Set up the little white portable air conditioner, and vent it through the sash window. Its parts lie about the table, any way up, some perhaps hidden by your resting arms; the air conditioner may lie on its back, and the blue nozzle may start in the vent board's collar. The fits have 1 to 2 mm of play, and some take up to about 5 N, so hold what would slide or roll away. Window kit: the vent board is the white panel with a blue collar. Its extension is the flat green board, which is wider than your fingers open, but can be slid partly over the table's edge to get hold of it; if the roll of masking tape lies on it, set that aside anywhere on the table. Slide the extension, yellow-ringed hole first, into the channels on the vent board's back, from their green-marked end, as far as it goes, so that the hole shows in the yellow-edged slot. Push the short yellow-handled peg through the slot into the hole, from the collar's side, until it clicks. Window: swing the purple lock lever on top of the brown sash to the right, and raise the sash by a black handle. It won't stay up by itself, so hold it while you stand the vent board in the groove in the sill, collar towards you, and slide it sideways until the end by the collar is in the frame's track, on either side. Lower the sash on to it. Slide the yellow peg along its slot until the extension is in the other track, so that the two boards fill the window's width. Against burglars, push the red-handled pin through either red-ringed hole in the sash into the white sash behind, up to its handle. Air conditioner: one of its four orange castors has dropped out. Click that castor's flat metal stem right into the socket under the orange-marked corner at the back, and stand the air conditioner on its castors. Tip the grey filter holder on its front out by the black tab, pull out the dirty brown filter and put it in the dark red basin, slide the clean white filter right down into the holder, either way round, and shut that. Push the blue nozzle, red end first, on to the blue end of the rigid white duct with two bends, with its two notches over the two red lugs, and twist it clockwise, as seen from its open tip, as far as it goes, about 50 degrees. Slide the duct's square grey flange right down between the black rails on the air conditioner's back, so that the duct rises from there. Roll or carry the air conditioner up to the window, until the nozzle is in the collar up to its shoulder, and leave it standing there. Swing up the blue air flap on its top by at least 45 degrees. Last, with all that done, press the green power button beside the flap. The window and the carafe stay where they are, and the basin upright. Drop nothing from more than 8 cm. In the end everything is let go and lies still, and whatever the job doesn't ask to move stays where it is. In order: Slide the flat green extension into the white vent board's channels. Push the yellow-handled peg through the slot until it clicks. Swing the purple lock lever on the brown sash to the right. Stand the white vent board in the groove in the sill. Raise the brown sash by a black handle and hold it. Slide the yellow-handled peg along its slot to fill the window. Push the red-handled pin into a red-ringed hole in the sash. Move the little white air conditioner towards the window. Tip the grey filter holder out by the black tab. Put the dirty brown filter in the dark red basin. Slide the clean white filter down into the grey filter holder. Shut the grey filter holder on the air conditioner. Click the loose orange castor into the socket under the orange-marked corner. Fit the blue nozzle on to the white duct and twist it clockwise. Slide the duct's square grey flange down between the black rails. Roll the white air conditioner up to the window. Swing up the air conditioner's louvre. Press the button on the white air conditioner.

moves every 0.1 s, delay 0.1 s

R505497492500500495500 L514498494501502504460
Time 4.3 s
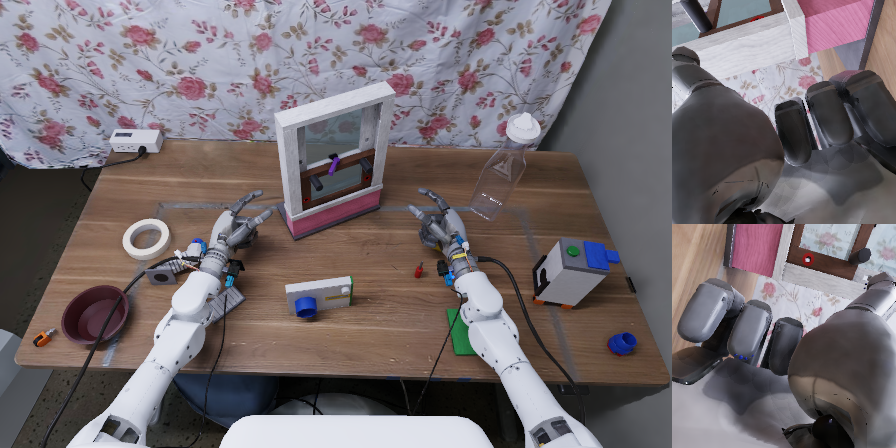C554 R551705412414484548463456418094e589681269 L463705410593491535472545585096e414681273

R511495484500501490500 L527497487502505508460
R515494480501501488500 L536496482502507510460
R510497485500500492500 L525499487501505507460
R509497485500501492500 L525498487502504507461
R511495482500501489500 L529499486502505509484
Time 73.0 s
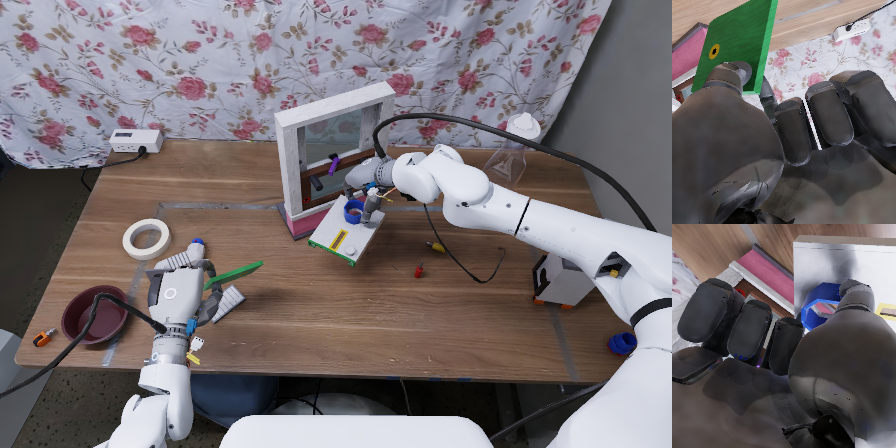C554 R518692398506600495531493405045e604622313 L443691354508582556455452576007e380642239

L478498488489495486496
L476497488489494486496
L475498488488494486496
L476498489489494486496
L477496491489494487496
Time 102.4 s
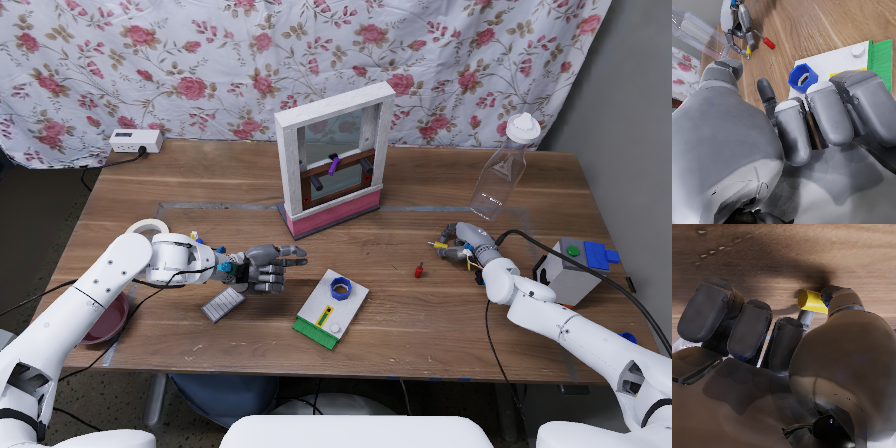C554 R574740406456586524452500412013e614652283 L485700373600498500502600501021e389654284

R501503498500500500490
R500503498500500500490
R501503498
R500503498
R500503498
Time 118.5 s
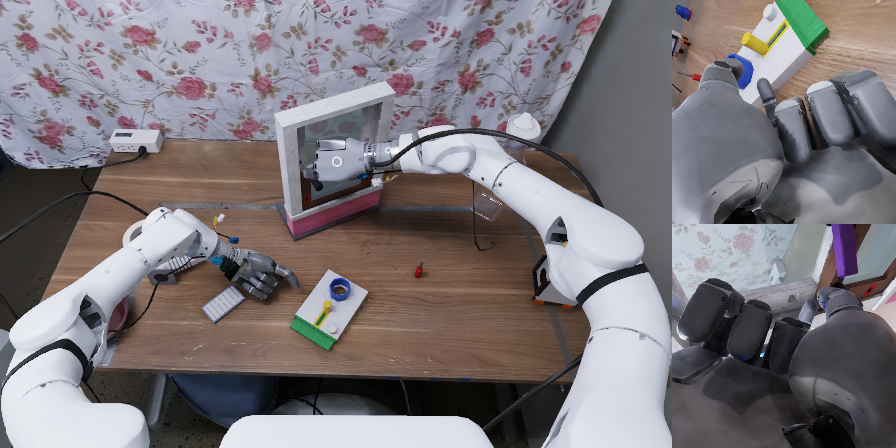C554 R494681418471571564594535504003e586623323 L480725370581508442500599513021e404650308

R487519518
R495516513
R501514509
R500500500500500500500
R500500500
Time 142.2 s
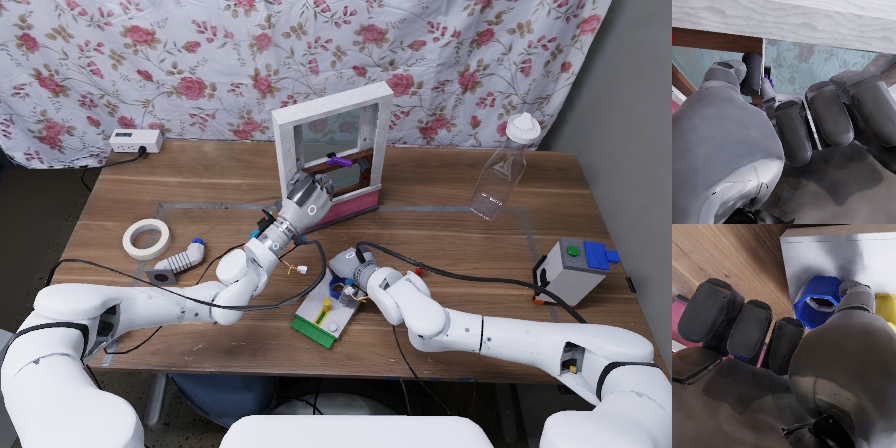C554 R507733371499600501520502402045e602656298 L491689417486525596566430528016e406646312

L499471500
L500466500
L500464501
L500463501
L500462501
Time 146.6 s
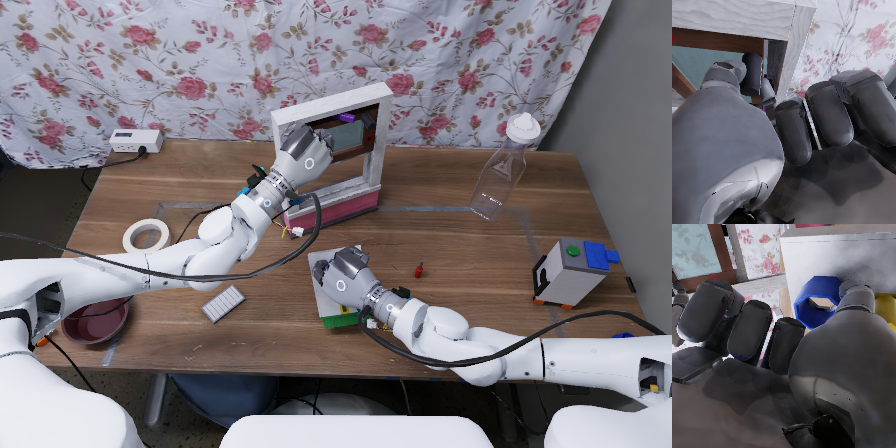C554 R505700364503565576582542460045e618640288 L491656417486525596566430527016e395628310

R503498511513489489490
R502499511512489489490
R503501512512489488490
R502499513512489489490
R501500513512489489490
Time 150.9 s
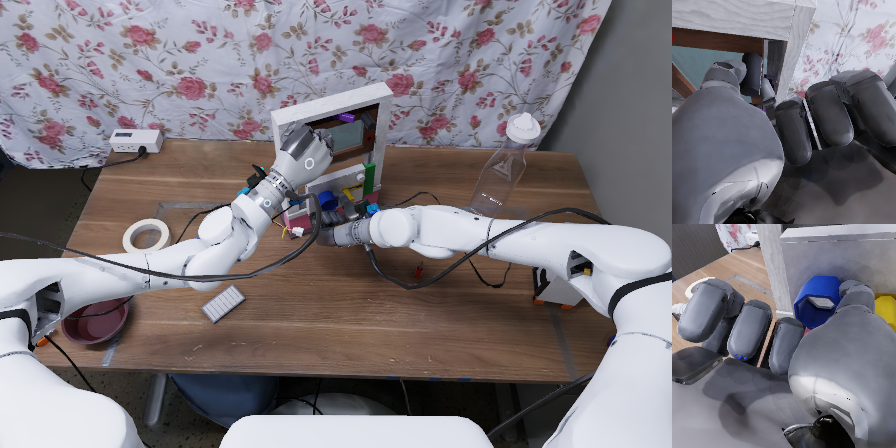C554 R498699411460501592566431530045e596623318 L491656417486525596566430527016e395628310

R496500507
R496500507
R496501505
R498501502e496496503
Re498496502
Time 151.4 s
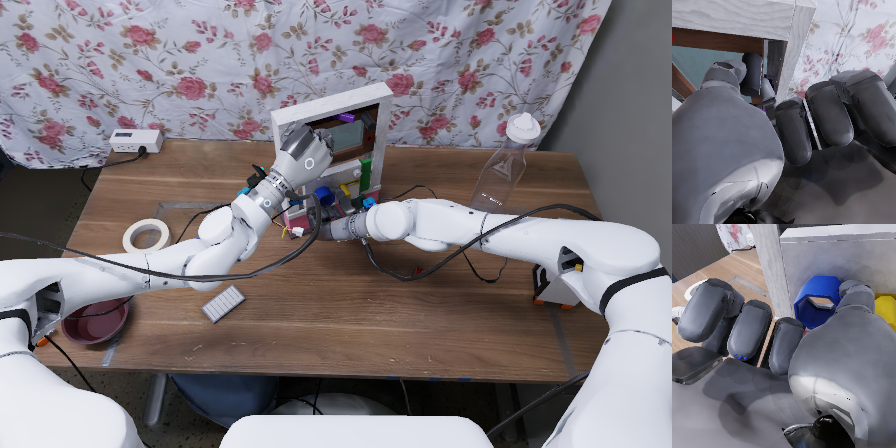C554 R497699414460502592566431530045e594624319 L491656417486525596566430527016e395628310

hold
hold
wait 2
R499502505
R497502509
R496502509
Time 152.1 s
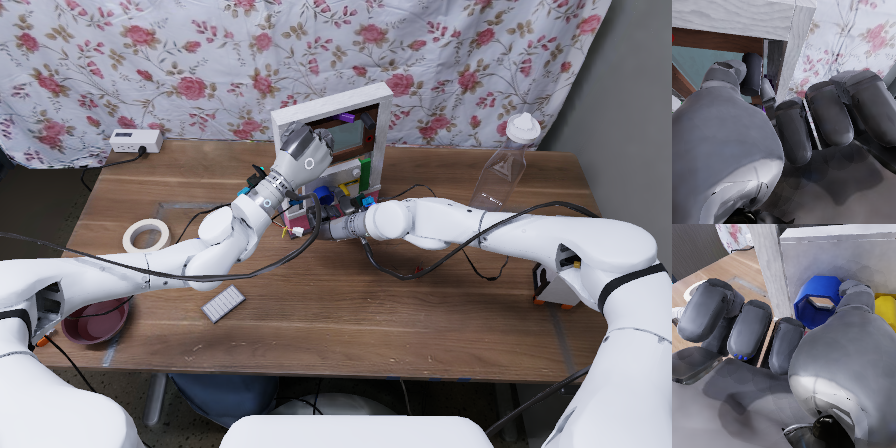C554 R496700415460502592566431530045e593623320 L491656417486525596566430527016e395628310

R496500505
R497500504
R497501505
R496501506
R496500507
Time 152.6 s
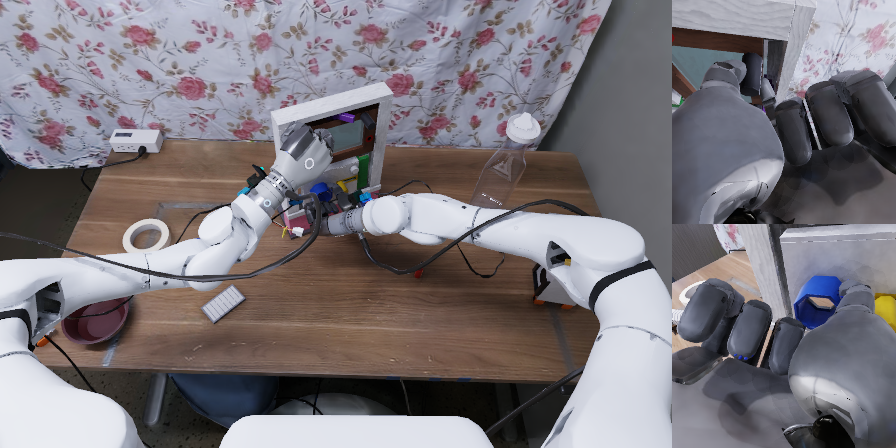C554 R495700418460502592566431530045e590624321 L491656417486525596566430527016e395628310

R496500505
R498500502
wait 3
R499502499
R499504500
R499505500
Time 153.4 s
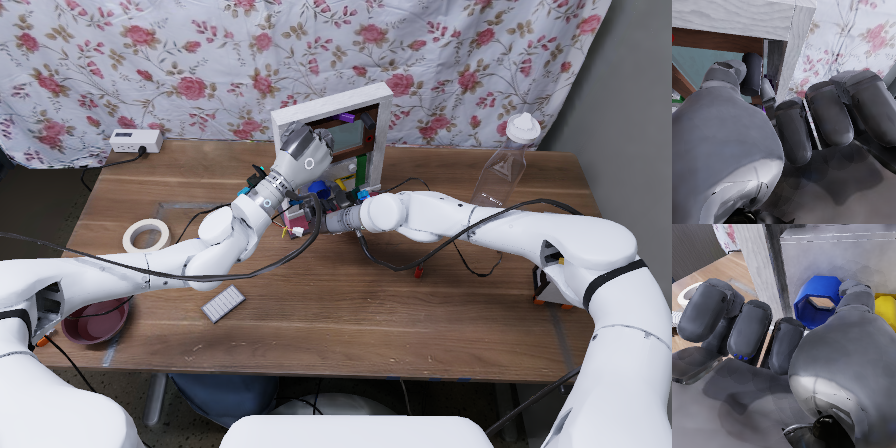C554 R494701419460502592566431530045e588625322 L491656417486525596566430527016e395628310

R500505500
R500504500
R500504500
R500505500
R500505500
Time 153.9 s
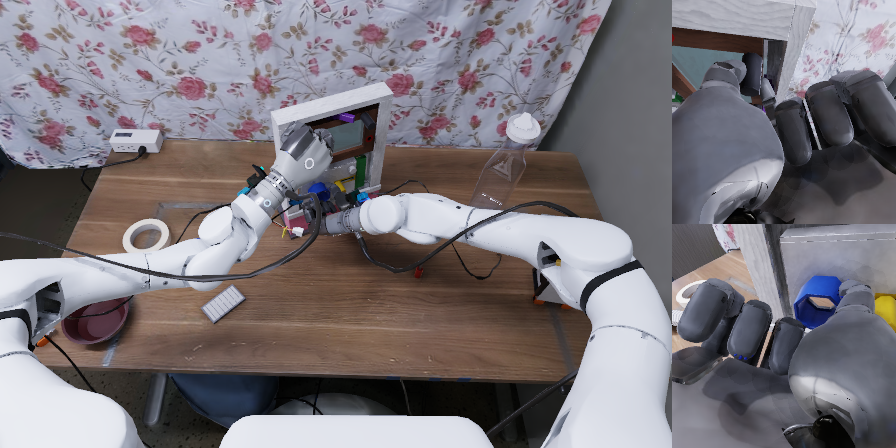C554 R494703419460502592566431530045e588626322 L491656417486525596566430527016e395628310

R501506500
R501506499
R500505499
R500503499
R500500500
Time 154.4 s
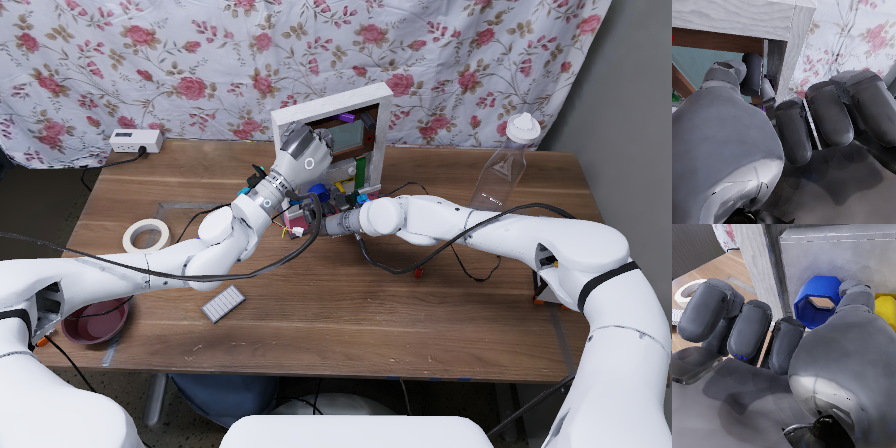C554 R494704420460502592566431530045e587627322 L490656417486524596566430527016e395628310

hold
hold
hold
R500500500
R500499500
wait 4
R497500499
R494500498
R494500498
R500500500
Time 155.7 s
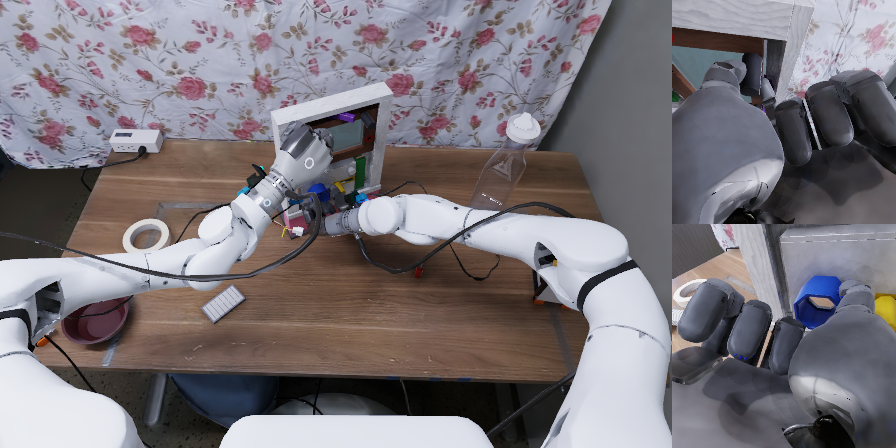C554 R494704420460502592566431530045e587626322 L490655417486524596565430527016e395628310

R500500500
hold
hold
R499501500500501499490
R498501500
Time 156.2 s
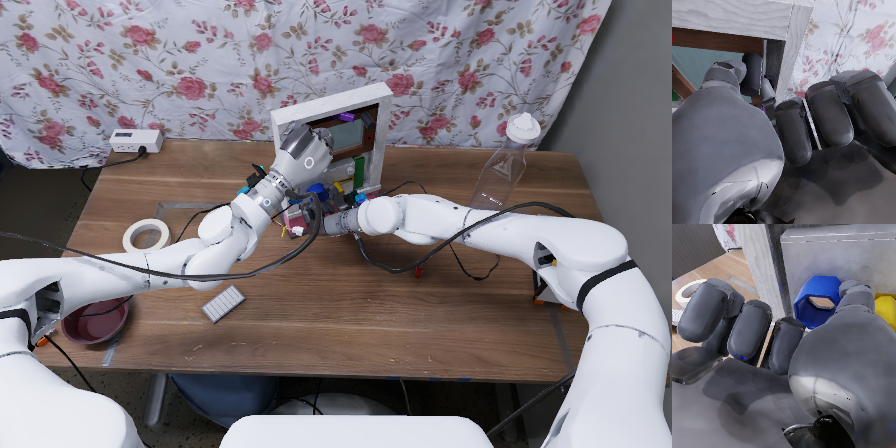C554 R493703420460502592566431530045e587626322 L490655417486524596565430527016e395628310

R495499499498501499490
R500500500500500500490
R500500500500500500490
hold
hold
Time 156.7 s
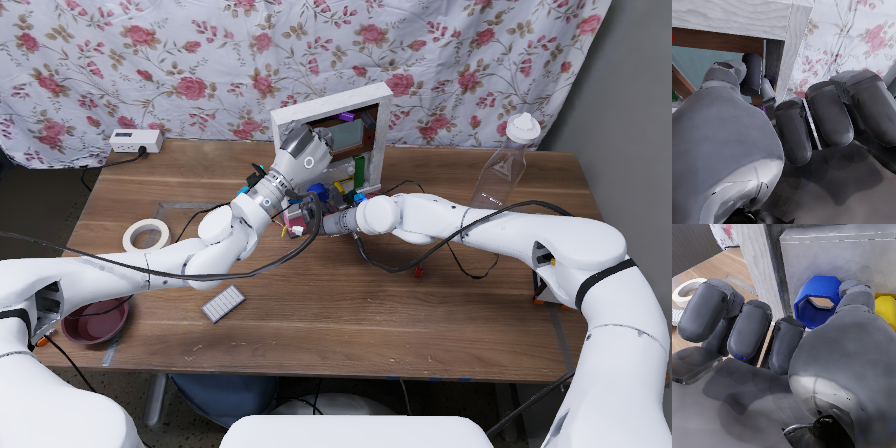C554 R493704420461503592566431530045e586626323 L490655417486524596565430527016e395628310

R498500499
R497500499499499501490
R496499499498499500490
R494499499497499499490
R494499498
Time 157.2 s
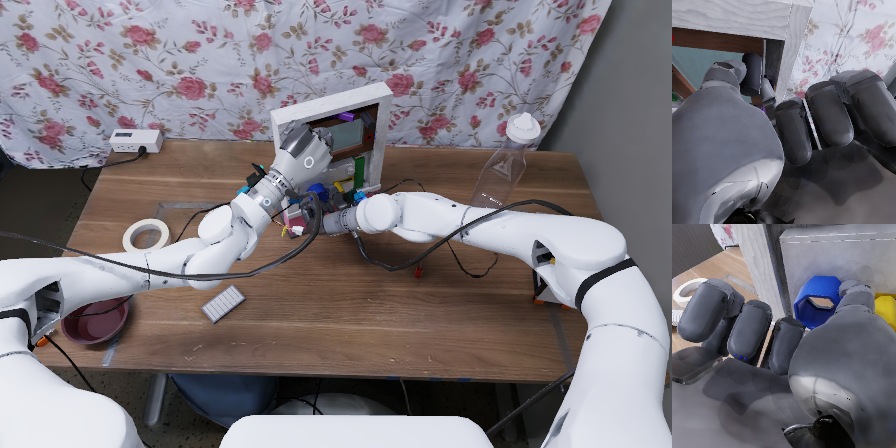C554 R493704420461505592565431531045e586626323 L490655417486524596565430527016e395628310

R500500500500500500490
hold
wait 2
R499500498501499501490
R499501497503499501490
R499501498501500501490
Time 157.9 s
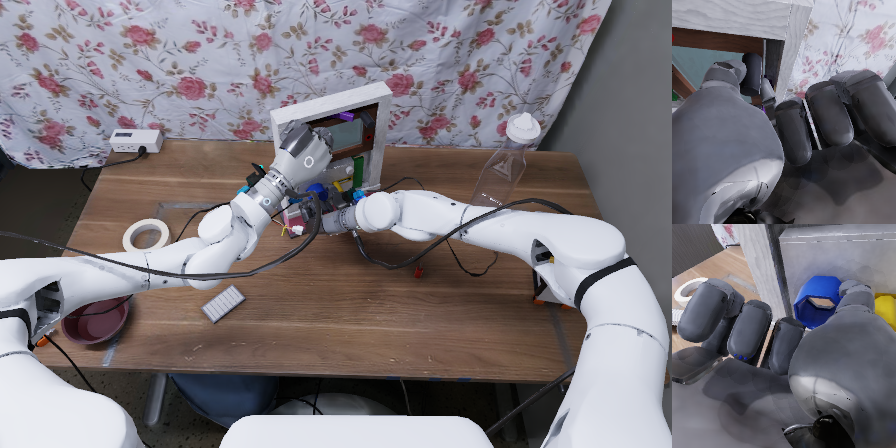C554 R493703420460504592565431531045e586625323 L490655418486524596565430528016e395628310

R497501499498500500490
R496499500496500499490
R494499500496500498490
R495499499499499499490
R495500497502499501490
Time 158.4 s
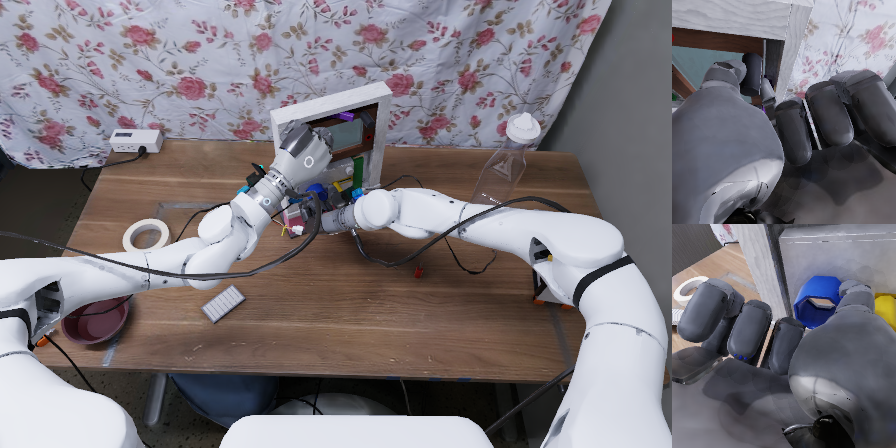C554 R493704420461507592565431533045e585625323 L490655418486524596565430528016e395628310

R495501496503499502490
R496502494503499502490
R499502496504500502490
R500503495504500502490
R499503495503500502490
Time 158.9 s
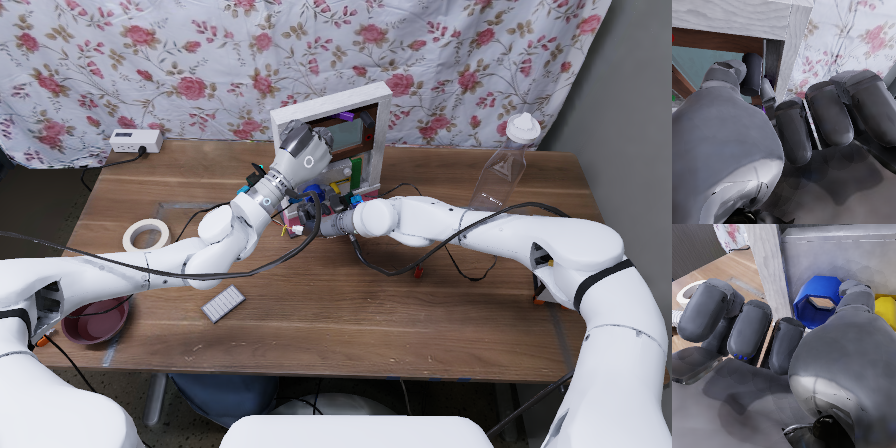C554 R491703419460500592566431529045e586627323 L490655418486524596565430528016e395628310

R499503494502500501490
R497503496499500500490
R496502497497499499490
R495502498495499498490
R495501499495500498490
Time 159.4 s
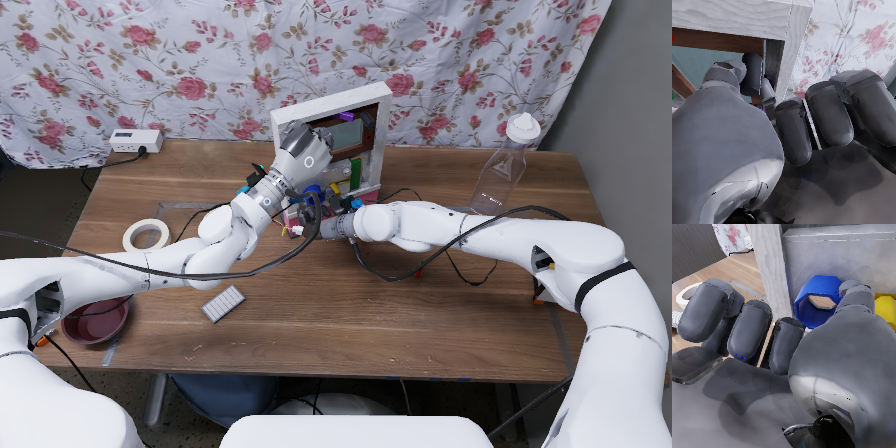C554 R491703418461499592567431528045e586627322 L490655417486524596565430528016e395628310

R494500499496500499490
R493499499497499499490
R500500500500500500490
R500500500500500500490
hold
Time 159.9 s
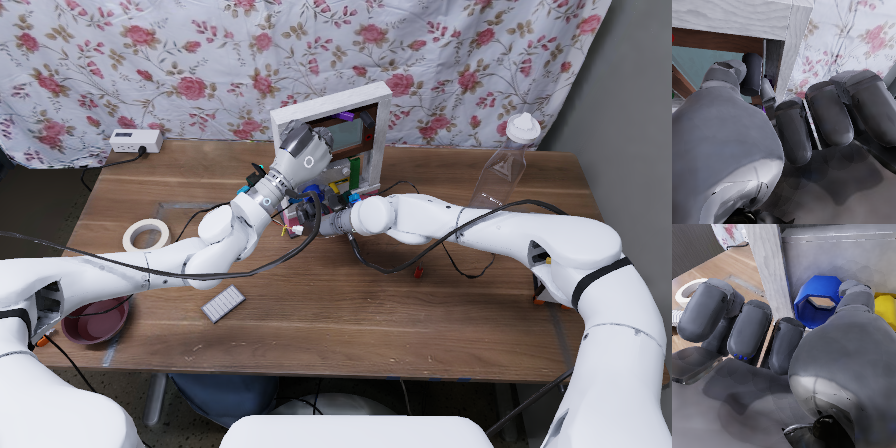C554 R491703419461504592566431531044e585626323 L490655418486524596565430528016e395628310

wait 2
R499500500
R498500500
R497500499
R496500499
R500500500
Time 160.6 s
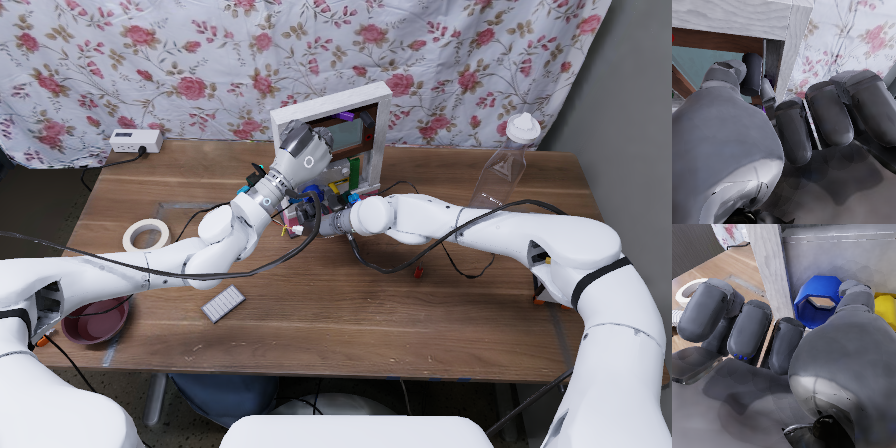C554 R490704419461504592566431531044e585626323 L490655418486524596565430528016e395628310

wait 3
R499500499
R498500499
R497500499
R497500498
R496500498
R495500497
R496500498
R496500498
R498500499
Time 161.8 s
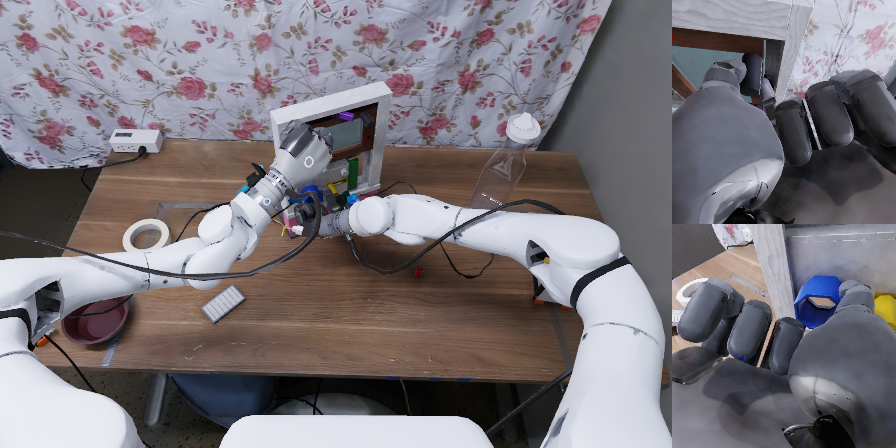C554 R490704418461504592565431531044e585626324 L490655418486524596565430528016e395628310

hold
R498500499
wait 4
L500505500
L500510500
L500514500
L500514500
